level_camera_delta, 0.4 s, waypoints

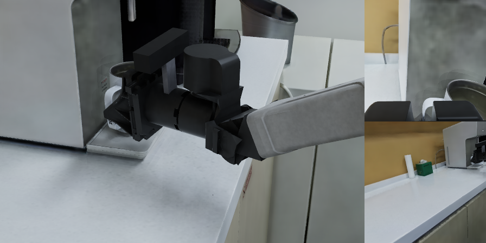R -108 367 763, -83 0 55, 55 -11 83, 2. Camera 435, 0 44 90, 100 0 0

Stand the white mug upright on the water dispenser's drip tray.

R495505497498500500498
